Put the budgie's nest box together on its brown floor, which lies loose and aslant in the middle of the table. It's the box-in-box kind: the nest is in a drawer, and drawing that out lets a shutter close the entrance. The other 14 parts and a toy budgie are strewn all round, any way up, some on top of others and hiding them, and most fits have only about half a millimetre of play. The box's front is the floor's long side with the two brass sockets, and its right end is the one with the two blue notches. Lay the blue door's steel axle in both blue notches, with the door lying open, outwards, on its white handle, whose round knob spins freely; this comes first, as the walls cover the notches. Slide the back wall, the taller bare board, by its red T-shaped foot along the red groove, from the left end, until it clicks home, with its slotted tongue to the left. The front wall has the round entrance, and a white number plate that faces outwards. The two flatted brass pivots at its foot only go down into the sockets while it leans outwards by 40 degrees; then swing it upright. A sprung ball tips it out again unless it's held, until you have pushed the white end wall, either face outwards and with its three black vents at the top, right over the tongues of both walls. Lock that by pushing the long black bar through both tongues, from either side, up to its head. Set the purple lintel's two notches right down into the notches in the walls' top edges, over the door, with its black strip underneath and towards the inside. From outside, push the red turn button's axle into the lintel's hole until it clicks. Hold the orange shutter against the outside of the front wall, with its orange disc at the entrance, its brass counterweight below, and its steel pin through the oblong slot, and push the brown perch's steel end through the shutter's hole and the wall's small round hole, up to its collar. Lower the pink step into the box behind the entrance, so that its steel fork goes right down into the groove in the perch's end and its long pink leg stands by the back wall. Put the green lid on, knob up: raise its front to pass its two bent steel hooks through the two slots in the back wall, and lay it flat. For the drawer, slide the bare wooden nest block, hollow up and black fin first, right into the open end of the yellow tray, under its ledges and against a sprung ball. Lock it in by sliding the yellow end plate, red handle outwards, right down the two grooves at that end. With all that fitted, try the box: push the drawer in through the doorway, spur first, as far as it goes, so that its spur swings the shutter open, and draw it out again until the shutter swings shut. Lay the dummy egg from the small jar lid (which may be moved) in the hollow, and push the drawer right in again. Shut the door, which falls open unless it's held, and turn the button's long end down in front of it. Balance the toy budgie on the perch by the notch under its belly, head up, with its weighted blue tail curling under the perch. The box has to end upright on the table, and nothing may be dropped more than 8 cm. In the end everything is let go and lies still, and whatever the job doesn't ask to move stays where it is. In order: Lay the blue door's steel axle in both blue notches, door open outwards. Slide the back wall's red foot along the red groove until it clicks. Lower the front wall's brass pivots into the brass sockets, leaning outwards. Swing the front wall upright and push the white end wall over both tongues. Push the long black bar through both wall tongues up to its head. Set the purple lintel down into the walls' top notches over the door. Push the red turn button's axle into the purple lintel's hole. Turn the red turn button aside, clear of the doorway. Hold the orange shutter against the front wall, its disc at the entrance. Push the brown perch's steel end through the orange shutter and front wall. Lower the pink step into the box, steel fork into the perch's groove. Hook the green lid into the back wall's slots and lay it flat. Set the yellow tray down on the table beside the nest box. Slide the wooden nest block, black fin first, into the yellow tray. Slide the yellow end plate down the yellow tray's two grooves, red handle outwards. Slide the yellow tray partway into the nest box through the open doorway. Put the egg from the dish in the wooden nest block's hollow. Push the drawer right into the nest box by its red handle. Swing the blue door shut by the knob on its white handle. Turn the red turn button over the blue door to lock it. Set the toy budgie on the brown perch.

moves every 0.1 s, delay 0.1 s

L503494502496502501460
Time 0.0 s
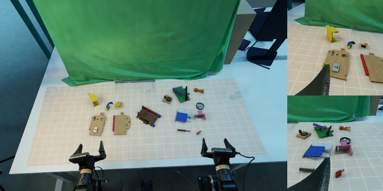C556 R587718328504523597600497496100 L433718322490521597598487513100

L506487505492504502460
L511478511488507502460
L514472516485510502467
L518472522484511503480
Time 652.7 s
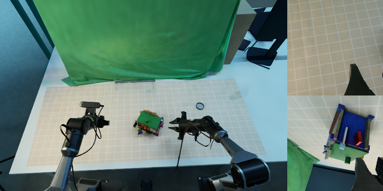C556 R535724350435571529481522404021 L444697345505583555600500491037

R492516502487514508500
R494513501490510506500
R494511500493507504500
R495510500495505502500
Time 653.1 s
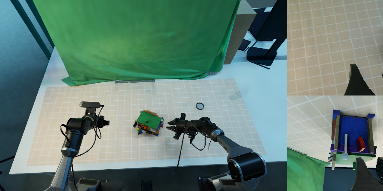C556 R532729352434569530464507407021 L444697345505583555600500491037

R494511499495504502500
R495511499496504502500
R495511498496504502500
R497508498497502501500
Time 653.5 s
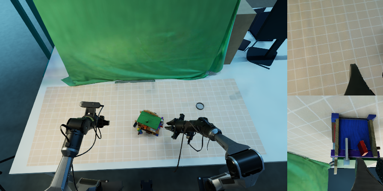C556 R531731352435569530461503408021 L444697345505583555600500491037

R498505497
R499503497
R499502497
R499503497
R499503497
R499502497
R499502498
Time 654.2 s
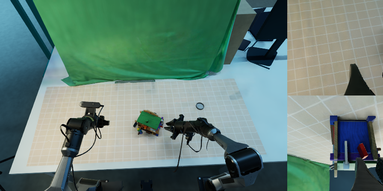C556 R530732352435570530459501409021 L444697345505583555600500491037

hold
hold
hold
hold
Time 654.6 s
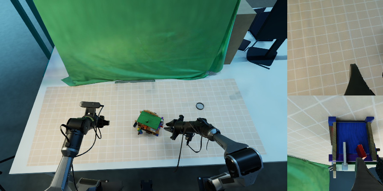C556 R530733352435570530459500409021 L444697345505583555600500491037

R496504502499500500500
R492507505
R493506505499500500500
R492504507
R492503508
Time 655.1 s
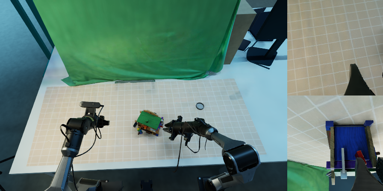C556 R529736351435571528459498409021 L444697345505583555600500491037

R493502507
R494501507
R494501507
R494500507
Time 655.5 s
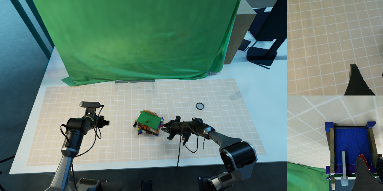C556 R527738352435571528459498409021 L444697345505583555600500491037

R494501506
R494501506
R495499506
R497497505
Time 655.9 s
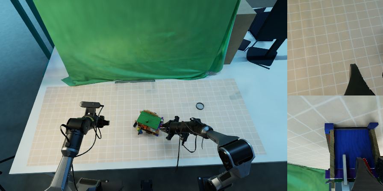C556 R525740353435571528459498409021 L444697345505583555600500491037

R498496504
R498496504
R498496504
R499496504
R499497503
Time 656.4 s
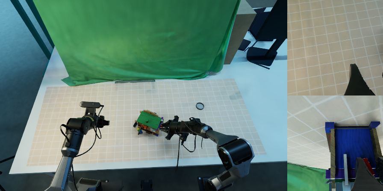C556 R525740354435571528459498409021 L444697345505583555600500491037

R500498502
hold
hold
hold
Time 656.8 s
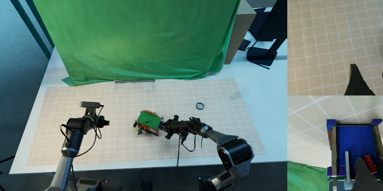C556 R524739354435570529459499409021 L444697345505583555600500491037

hold
R500500499499500500485
R499500499499500500485
R499500499499499500495
hold
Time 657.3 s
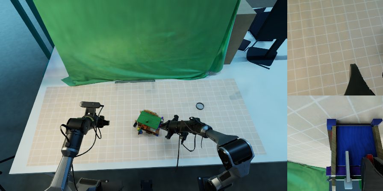C556 R524739355435570528459499409007 L444697345505583555600500491037

hold
hold
R499500499500500500506
hold
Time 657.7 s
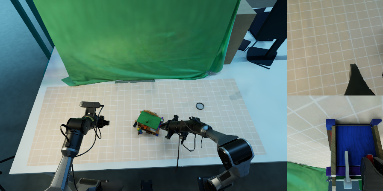C556 R524739354435571528460499408007 L444697345505583555600500491037

hold
hold
R501500500500500500514
R501500500500500500514
R501500500500500500508
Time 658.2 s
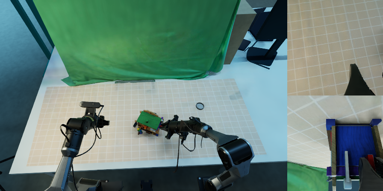C556 R524739354435571528460499408016 L444697345505583555600500491037

hold
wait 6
R505495497
R511489494
R516483492
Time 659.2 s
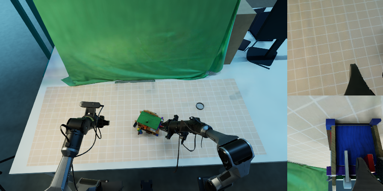C556 R524739354435570528460499408020 L444697345505583555600500491037

R518480490501499499500
R516480491504496498500
R514480491507492496500
R513482492510488494500
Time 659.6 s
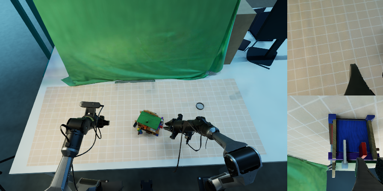C556 R529732352434570528463502407020 L444697345505583555600500491037

R512482493513485492500
R511482496515484491500
R510482497517483490500
R510483498517483490500
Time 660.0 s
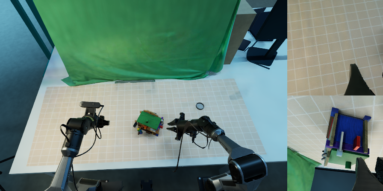C556 R533727349435572526479516404020 L444697345505583555600500491037

R510484498517483489500
R510485499516483489500
R510486499516483488500
R511486499516483488500
